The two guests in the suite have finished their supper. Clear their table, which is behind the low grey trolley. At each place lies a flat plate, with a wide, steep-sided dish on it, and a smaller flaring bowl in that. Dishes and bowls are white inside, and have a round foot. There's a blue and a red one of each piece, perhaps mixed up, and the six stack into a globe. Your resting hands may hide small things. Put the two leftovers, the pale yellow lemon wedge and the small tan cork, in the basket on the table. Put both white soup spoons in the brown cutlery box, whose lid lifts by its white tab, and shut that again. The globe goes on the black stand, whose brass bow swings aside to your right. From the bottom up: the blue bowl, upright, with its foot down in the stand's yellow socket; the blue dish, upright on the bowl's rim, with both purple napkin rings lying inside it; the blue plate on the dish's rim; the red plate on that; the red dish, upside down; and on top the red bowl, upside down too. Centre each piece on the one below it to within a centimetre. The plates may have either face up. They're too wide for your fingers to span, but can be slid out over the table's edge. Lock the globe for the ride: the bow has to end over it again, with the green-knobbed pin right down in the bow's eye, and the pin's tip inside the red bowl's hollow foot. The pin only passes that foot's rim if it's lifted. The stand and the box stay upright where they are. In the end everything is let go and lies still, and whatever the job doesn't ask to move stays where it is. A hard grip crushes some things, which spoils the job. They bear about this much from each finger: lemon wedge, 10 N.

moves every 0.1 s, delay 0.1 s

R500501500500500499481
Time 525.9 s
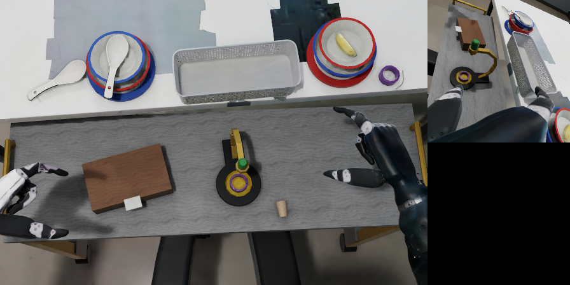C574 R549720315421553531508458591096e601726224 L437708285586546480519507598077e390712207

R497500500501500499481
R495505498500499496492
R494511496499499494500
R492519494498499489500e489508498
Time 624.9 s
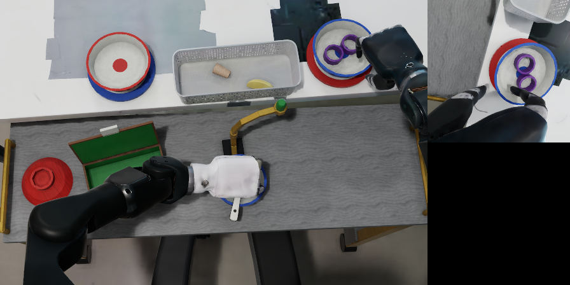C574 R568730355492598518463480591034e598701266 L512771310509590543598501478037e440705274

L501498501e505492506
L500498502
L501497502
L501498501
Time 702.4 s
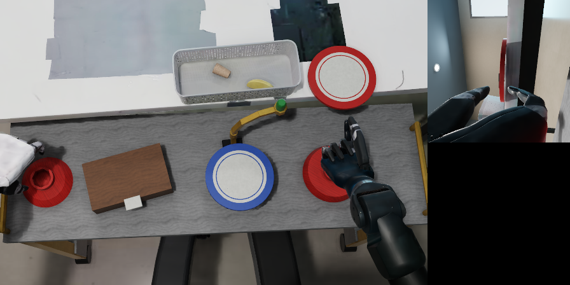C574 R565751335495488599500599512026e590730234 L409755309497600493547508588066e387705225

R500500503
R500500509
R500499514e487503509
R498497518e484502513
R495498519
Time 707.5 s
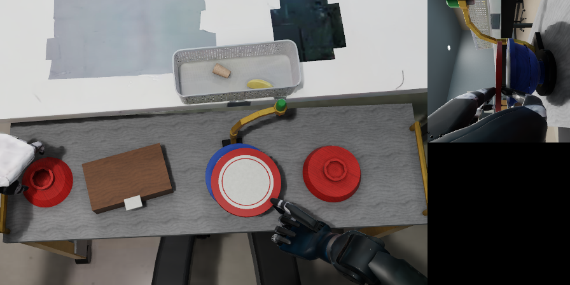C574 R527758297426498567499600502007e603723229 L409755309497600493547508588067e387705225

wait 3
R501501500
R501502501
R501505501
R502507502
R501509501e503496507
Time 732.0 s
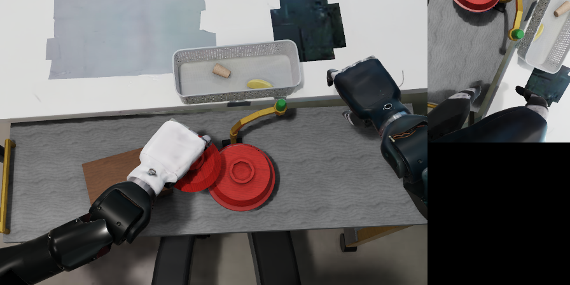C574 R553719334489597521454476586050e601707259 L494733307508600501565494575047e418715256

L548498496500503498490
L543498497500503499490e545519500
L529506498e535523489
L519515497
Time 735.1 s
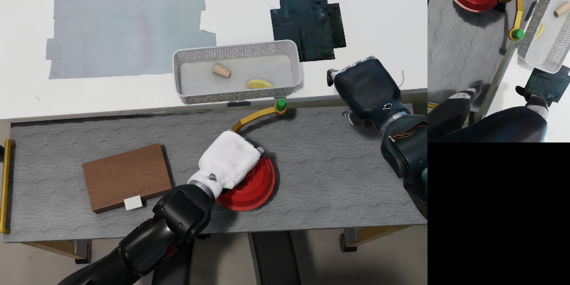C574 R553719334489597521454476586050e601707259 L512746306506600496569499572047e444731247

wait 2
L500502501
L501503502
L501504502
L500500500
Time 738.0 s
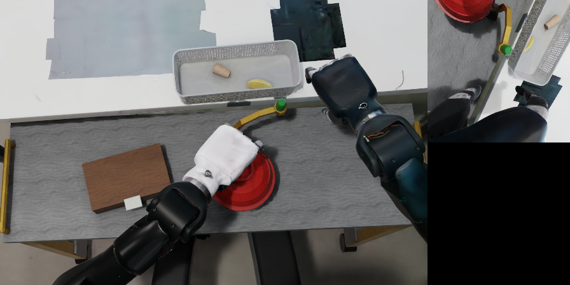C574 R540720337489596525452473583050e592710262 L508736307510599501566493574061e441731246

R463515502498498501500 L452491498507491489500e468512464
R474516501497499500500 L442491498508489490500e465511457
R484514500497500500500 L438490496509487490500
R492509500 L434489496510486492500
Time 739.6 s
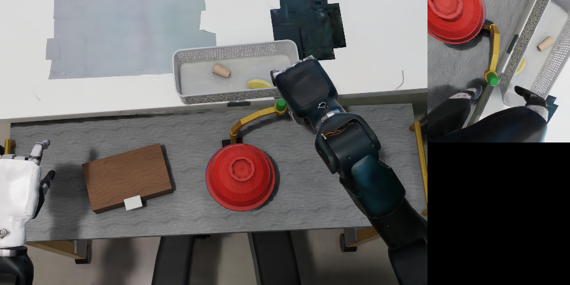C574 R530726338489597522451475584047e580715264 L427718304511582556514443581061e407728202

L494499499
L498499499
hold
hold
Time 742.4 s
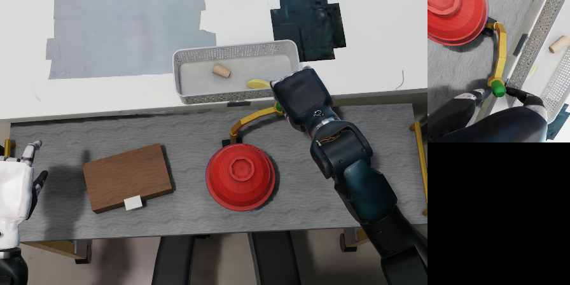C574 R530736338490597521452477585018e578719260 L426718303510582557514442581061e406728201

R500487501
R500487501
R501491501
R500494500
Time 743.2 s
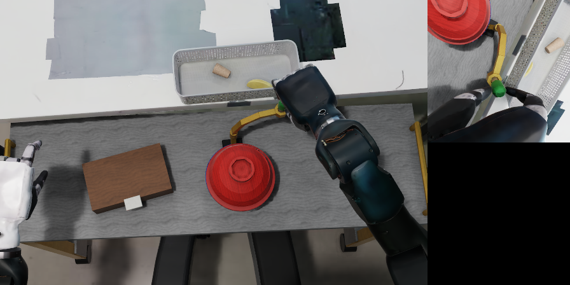C574 R531731333488597521447475581018e582719259 L426718303510582557514442581062e406728201

R497501467500489500490
R493502464499487500490
R488503466499487500490
R486503470500488499490
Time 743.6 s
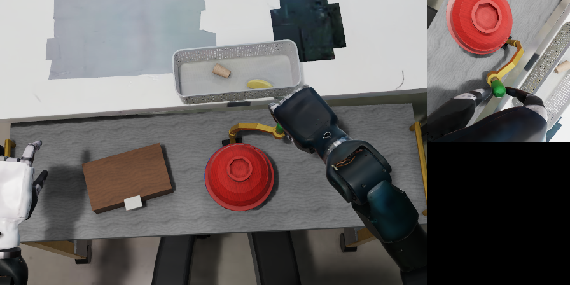C574 R528731321485597519435476572018e586720255 L426718303510582557514442581062e406728201

R486502477500491500490
R487501483499493500490
R492500490499495500490
R494499494500497501490
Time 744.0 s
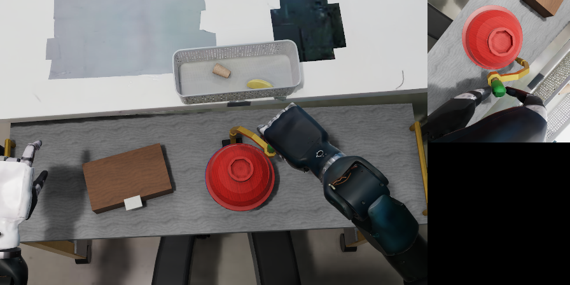C574 R524732315484597516429477567018e587721253 L426718303510582557514442581062e406728201

R497499498
R498498499e504497501
R499498500e504497502
hold
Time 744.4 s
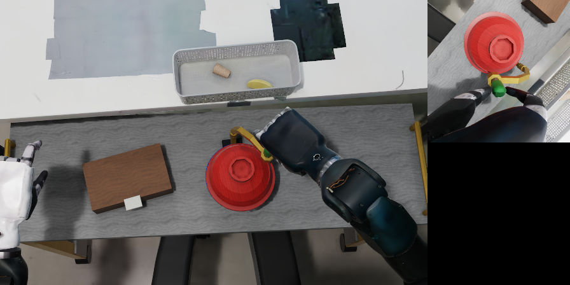C574 R523732314483597515428477566018e588721253 L426718303510582557514442581062e406728201

R500498501
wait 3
R499498500
R499497500
R495496497500498500490
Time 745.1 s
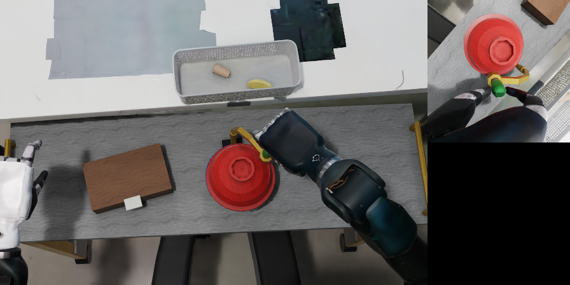C574 R523732314483597516428477566017e588721253 L426718303510582557514442581062e406728201

R492496495500496499490
R486496492500494499490
R481498490500492500490
R478499490501491500490e496496508
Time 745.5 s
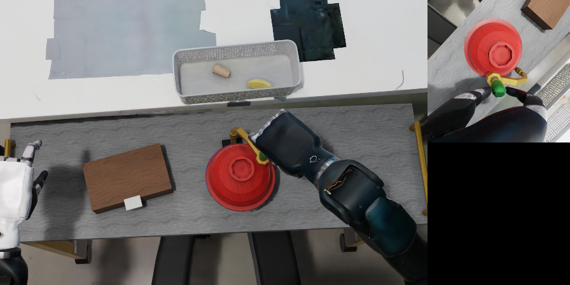C574 R518731311482597514424477560017e587720255 L426718303510582557514442581062e406728201

R479499493501492500490e496495509
R486499497500494499490
R492500499500497499490
R496500499
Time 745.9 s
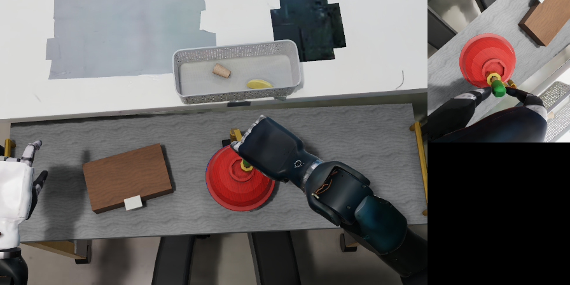C574 R513730309481597514420476555017e586719257 L426718303510582557514442581062e406728201

R498501499
R500503500
R500505500
R499508499
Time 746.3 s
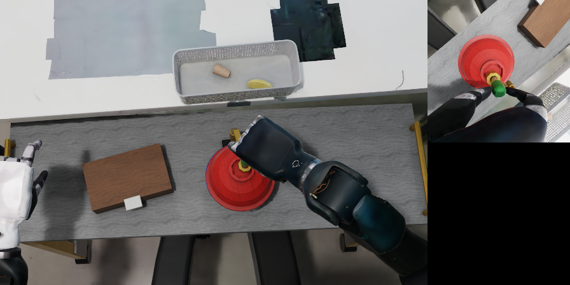C574 R513730309480597514420476554017e586719257 L426718303510582557514442581062e406728201

R500512500
R501514500
R503516501
R502512501e504500498
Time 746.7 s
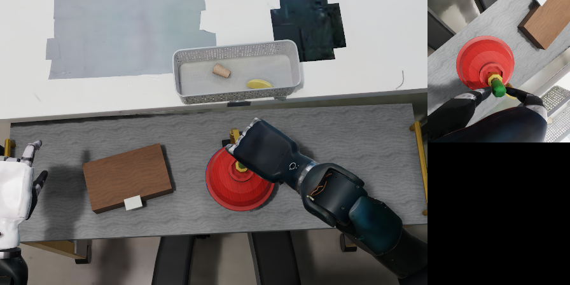C574 R512733309480597515419475553017e586720256 L426718303510582557514442581062e406728201

R502509501e505498500
R503508501
R504507501
R503507501
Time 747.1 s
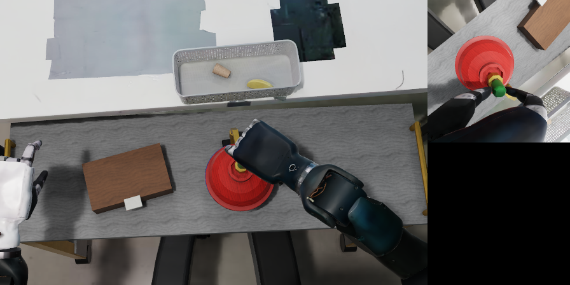C574 R512733309479597515419474552017e587719256 L426718303510582557514442581062e406728201

R503507501
R503507501
R504508501
R504508501
R503507501
R503506501
R503505501
R503503501
R503501501
R503502501499501499514
R503502500499500499511
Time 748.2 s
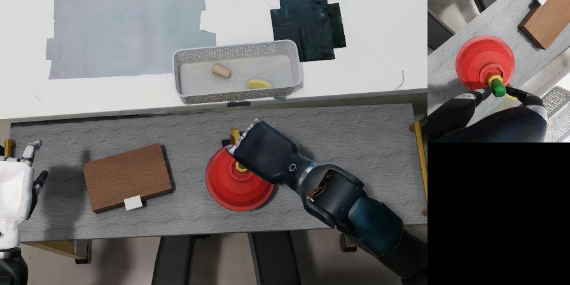C574 R512733309480597515419475553018e587719256 L426718303510582557514442581062e406728201

R502502500499500499531
R501502500499500499525
R501502500499500499514
R501502500
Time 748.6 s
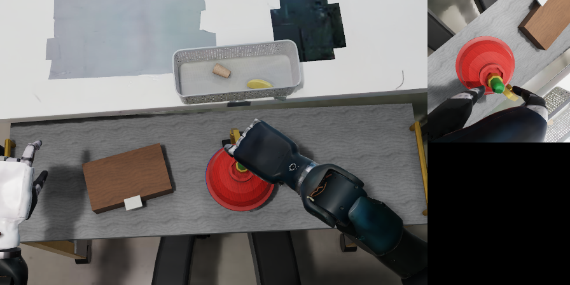C574 R512733309479597514419475553040e587719256 L426718303510582557514442581062e406728201

R501502500
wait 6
R500499500
R500497500
R500491500
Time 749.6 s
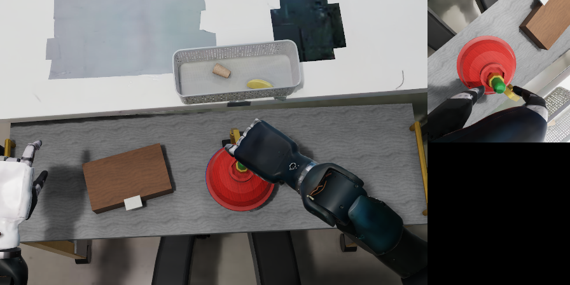C574 R512734309480597513419476554040e586719257 L426718303510582557514442581062e406728201

R500486500
R502479501
R504475501502502501500
R515480502503506503500
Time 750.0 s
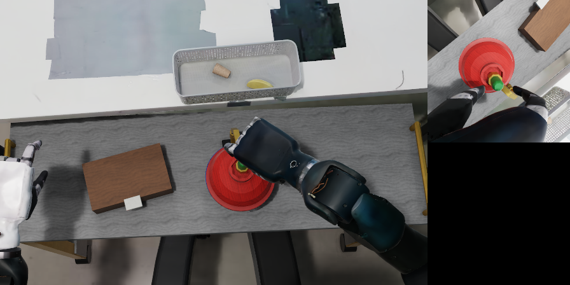C574 R513728309480597513419476554040e588718257 L426718303510582557514442581062e406728201

R525487501504508506500
R540494500505513507505
R550498498505516507505
R560500497506519507507
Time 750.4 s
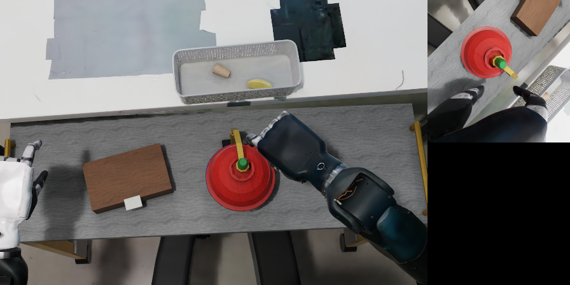C574 R527721310473593526433463565042e596719248 L426718303510582557514442581062e406728201

R566500496506522507507
R569501494506523506508
R568501494506522505506
R563502494505520503505
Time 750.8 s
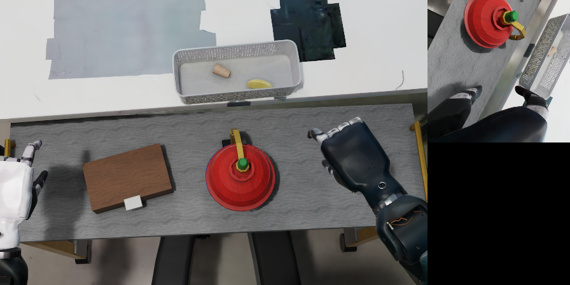C574 R549718311473587541456451575047e604721233 L426718303510582557514442581062e406728201

R557502494505519501500e499511458
R546501495504516500500e492514467
R535502494503512502500
R524502495503508501500
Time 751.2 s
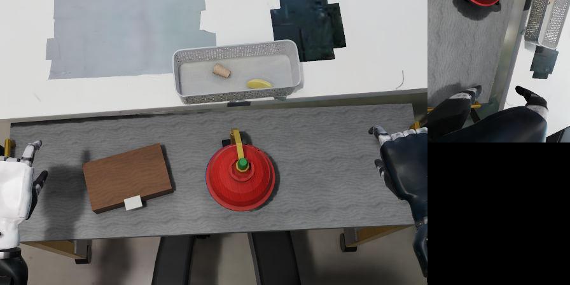C574 R569718311483584552474445579048e606723221 L426718303510582557514442581062e406728201

R520501497503506500500
R512501498501504500500e490508493
R507500499e487509497
hold
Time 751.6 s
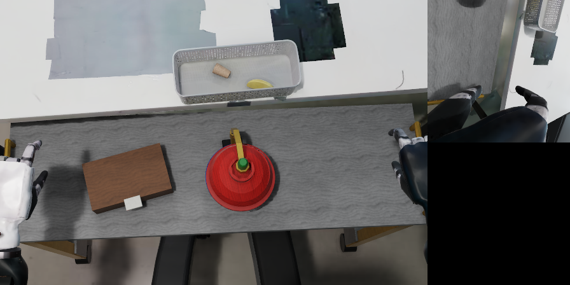C574 R574717310486582555478443579048e604725217 L426718303510582557514442581062e406728201

hold
hold
hold
hold
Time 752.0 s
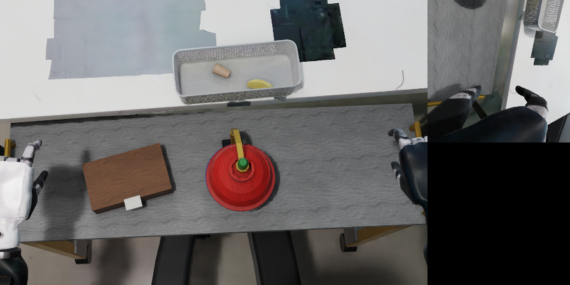C574 R574717310486582556478443579048e603726217 L426718303510582557514442581062e406728201

hold
hold
hold
hold
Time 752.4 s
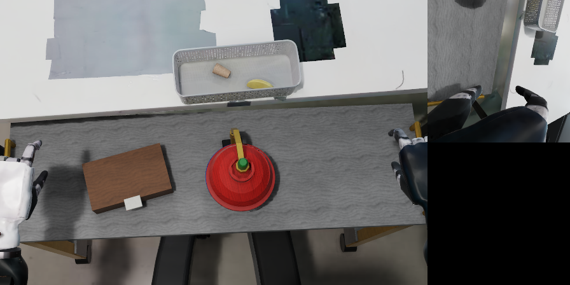C574 R574717310486582556478443579048e603726217 L426718303510582557514442581062e406728201

hold
hold
hold
hold
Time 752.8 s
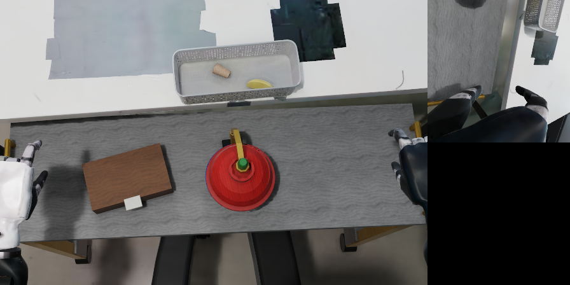C574 R574717310486582556478443579048e603726217 L426718303510582557514442581062e406728201

hold
hold
hold
hold
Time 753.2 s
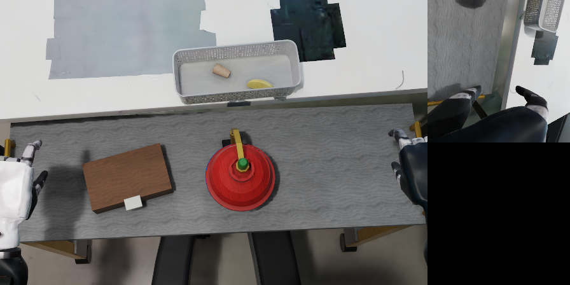C574 R574717310486582555478443579048e603726217 L426718303510582557514442581062e406728201

done
